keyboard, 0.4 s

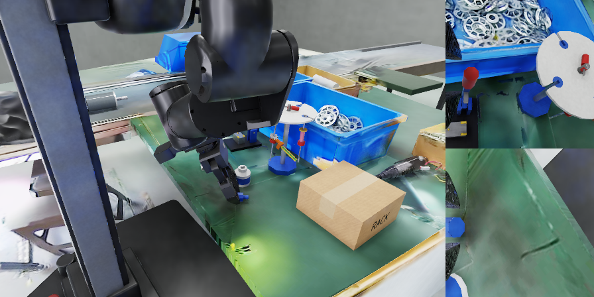R 39 506 621, 42 91 -1, 2 0 100, 37. L 91 311 950, 50 82 -29, -85 39 -36, 34. Camera 523, 0 50 86, 100 0 0

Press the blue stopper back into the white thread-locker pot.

R> r1 x37
